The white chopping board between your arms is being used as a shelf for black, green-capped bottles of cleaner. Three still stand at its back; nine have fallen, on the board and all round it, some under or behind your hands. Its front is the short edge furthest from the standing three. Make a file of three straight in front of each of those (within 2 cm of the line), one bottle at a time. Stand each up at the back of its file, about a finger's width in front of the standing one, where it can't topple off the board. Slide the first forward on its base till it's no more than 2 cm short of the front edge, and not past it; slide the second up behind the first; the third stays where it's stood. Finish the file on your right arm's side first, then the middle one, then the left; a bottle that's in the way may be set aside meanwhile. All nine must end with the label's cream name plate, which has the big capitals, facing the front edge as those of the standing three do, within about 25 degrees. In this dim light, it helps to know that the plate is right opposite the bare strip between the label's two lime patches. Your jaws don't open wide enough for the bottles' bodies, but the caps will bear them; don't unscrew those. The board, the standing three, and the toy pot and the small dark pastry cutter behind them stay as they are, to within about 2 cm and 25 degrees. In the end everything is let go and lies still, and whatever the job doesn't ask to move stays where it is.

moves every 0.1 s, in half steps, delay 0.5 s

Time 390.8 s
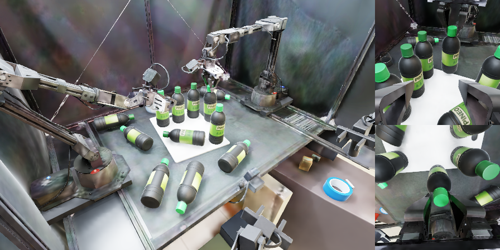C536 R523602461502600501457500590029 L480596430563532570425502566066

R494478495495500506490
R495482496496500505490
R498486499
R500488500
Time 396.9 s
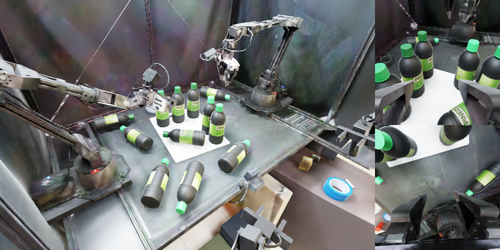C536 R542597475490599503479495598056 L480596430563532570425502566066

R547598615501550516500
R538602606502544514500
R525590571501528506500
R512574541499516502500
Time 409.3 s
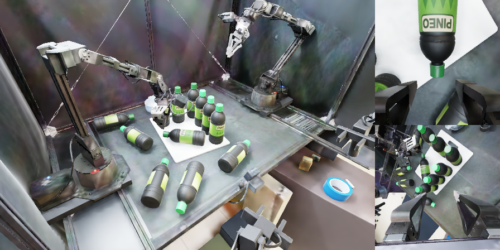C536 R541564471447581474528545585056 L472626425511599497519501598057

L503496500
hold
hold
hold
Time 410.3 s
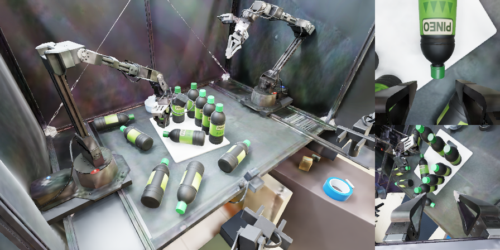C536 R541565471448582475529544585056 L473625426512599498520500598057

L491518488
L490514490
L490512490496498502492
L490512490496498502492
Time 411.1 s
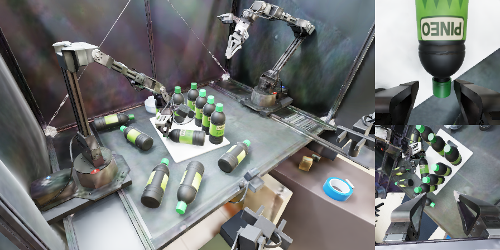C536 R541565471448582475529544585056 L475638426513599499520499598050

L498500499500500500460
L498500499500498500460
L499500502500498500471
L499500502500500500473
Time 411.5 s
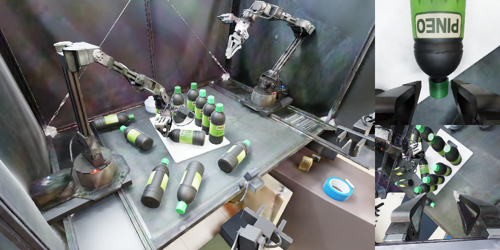C536 R541565471448582475529544585056 L474639425512599498520500598044

L502500501500500500473
L500500500500500500473
L496478502500500497490
L493456502
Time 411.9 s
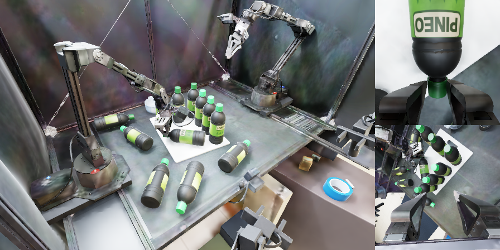C536 R541565471448582475529544585056 L474639425511599497520500598028

L486408505499500494490
L486368512503500490490
L504352515504498488490
L523352512504498485490
L563382502502498487490
L596408492502498487490
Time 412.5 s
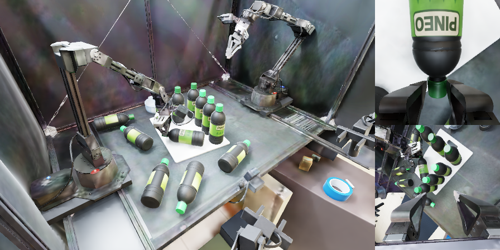C536 R541565471448582475529544585056 L472634423511599495521503598028

L616436484504500488490
L624454480503502490490
L596452485500502493490
L571442488501504496490
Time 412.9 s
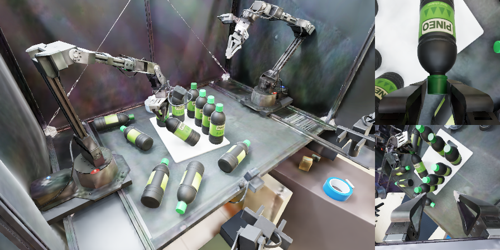C536 R541565471448582475529544585056 L474613424516599494520503598029

L534442518505502514490
L514440548512500531490
L506462589511484536490
L501478616510468533490
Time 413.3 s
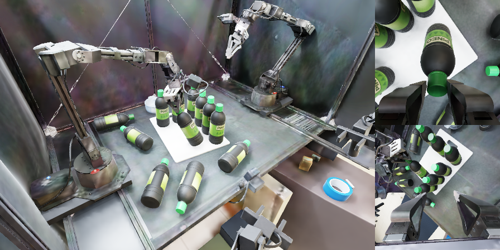C536 R541565471448582475529544585056 L492604421520598495519501598029

L500488607508464519490
L496486592508466506490
L500482557507480498490
L504478528506492495490
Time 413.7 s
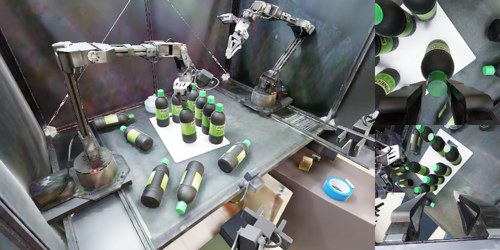C536 R541565471448582475529544585056 L495599427502600496518503598028

L504476511506498495490
L504474508506498495490
L506474509506498495490
L504474508505498494490
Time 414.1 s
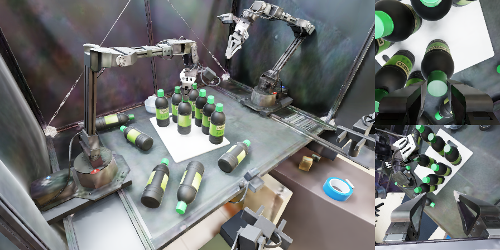C536 R541565471448582475529544585056 L494601440492600497500503600028

L502478507
L502482504
L500486503
L499488502
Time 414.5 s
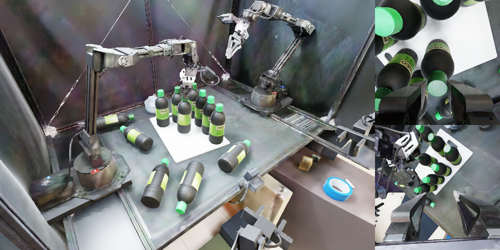C536 R541565471448582475529544585056 L494601442492600497498503600028

L498492503
L500494500
hold
hold
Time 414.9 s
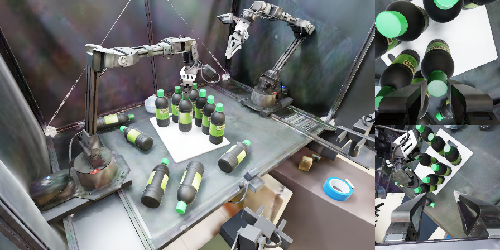C536 R541565471448582475529544585056 L495599443494600499498501600028

hold
hold
L498512513503494500490
L497524528506486499490
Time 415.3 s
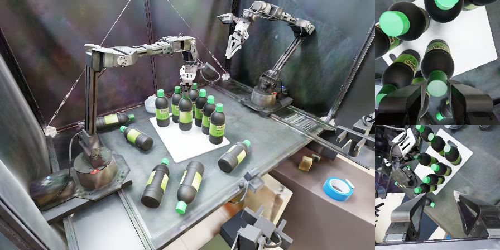C536 R541565471448582475529544585056 L495598443495600499498501600028

L498532523503488500490
L496542512
L497542500
L498538496496500505490
L496528495496502505490
L498524496496502505490
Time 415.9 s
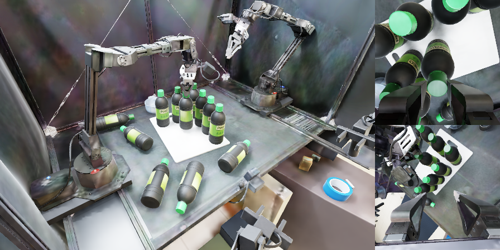C536 R541565471448582475529544585056 L495598445497600502493498600028

L506520479496500505490
L514520465496500505490
L525516444496502505490
L535510429
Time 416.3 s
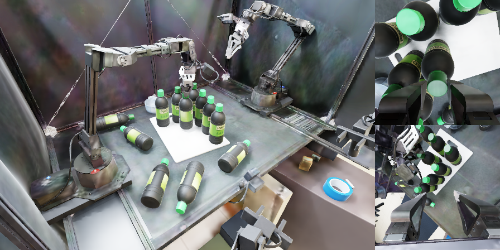C536 R541565471448582475529544585056 L495600447498600503492497600028

L541504421
L541502418
L538502419
L537502420
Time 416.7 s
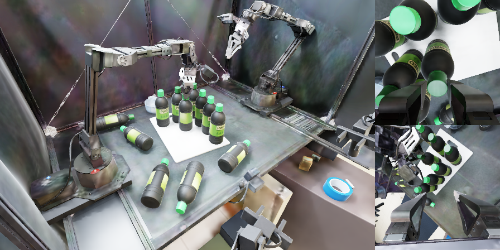C536 R541565471448582475529544585056 L496602444496600501490498599028

L536500422
L537502420
L530500430
L524502441
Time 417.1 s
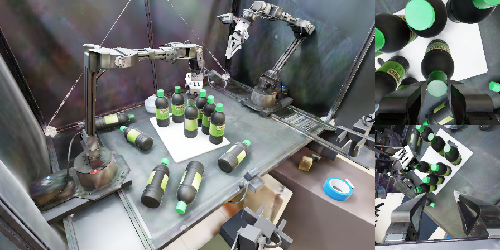C536 R541565471448582475529544585056 L503603431495600501490498600028

L514502461499532502490
L504502478499560502490
L498504489499582502490
L499500492500592500490
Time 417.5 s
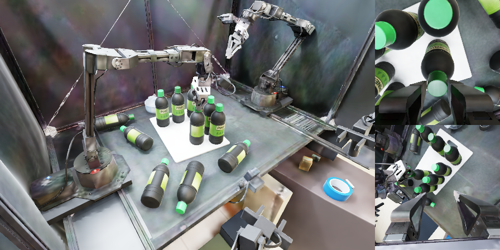C536 R541565471448582475529544585056 L509602420495600501491498600028

L499502492500598500490
L498502489500598500490
L500504490500586500490
L501504488500574500490
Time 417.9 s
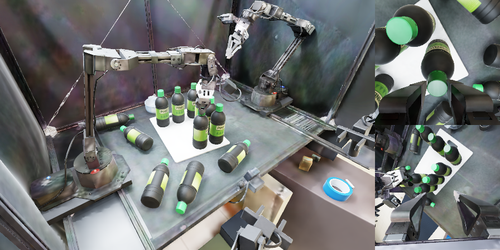C536 R541565471448582475529544585056 L511602415496600501521499598028

L498506489500546500490
L500504490500520500490
L501504488499506502490
L498504489
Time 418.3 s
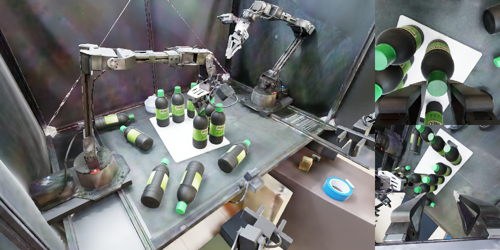C536 R541565471448582475529544585056 L511602415499600503572499569028

L500504490
L500506490
L499506492
L500504493
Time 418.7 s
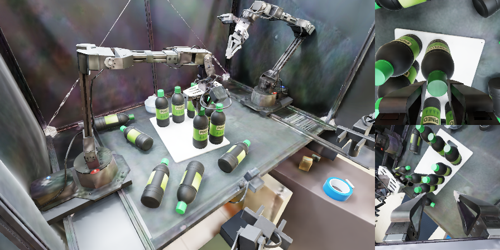C536 R541565471448582475529544585056 L510602415500600504583498555028

hold
hold
hold
hold
hold
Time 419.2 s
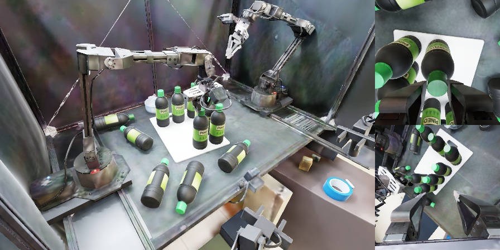C536 R541565471448582475529544585056 L511602414500600504584498554028

L500502500500500500518
L500500500500500500518
L500500500500502500515
L500504500
L499504502
L500506500
L500506500
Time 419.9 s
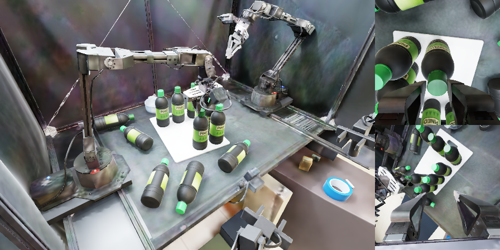C536 R541565471448582475529544585056 L511602414500600504584498554037

L500486500
L500468497
L498442483502502501500
L498426469503506502500
L489436434506514505507
L483456405508520509507
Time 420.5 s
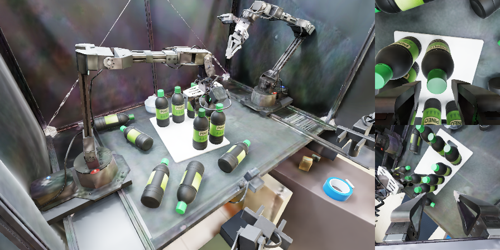C536 R541565471448582475529544585056 L510601414500600504584498554045

L475486379512526511509
L466514362512532514506
L462532360514538511500
L463542363514540508500
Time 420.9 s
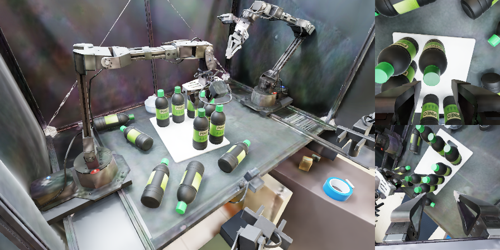C536 R541565471448582475529544585056 L509592409496600505586501550047

L465550369515542504500
L464556371515546504500
L467562373516548502500
L468566376516548499500
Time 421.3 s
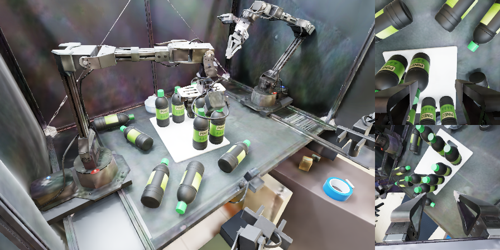C536 R541565471448582475529544585056 L505591389492599511593504535056

L468576379514546495500
L470582383512544494500
L475592399511536496500
L479600412508530496500
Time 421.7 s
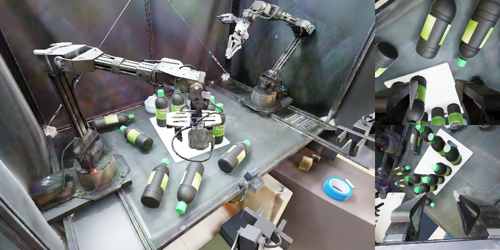C536 R541565471448582475529544585056 L499600365494597522600504509056

L487588450506518499500
L493570480504510501500
L498542499
L499524504
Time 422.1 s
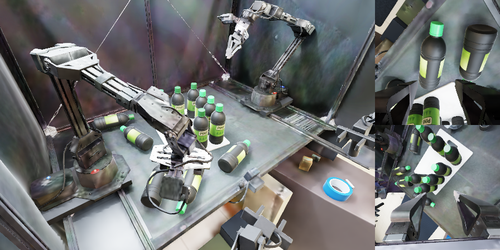C536 R541565471448582475529544585056 L493614340506596529598501478056

L498514506
L496510505
L498510503
L498510506
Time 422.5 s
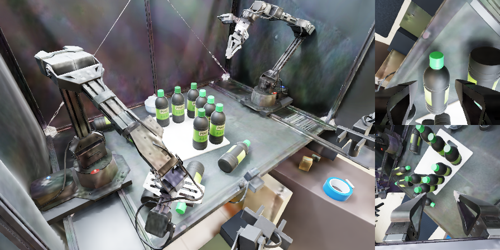C536 R541565471448582475529544585056 L491626333509595530595500470056

L499504504
L499504502
hold
hold
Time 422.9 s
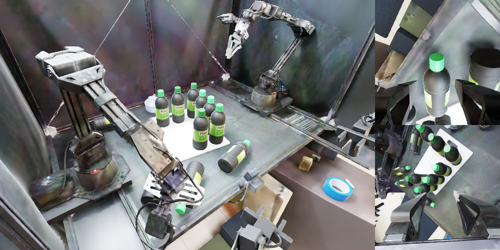C536 R541565471448582475529544585056 L491626333509595530595500470056

hold
hold
L505532504498500499500
L507564508498502499500
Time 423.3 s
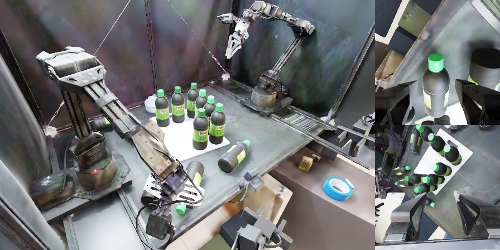C536 R541565471448582475529544585056 L491627334509595531595501470056

L509576514498500499495
L509570522498500499495
L506544519
L504518511
L501504506
L501500506
L501500506500498500492
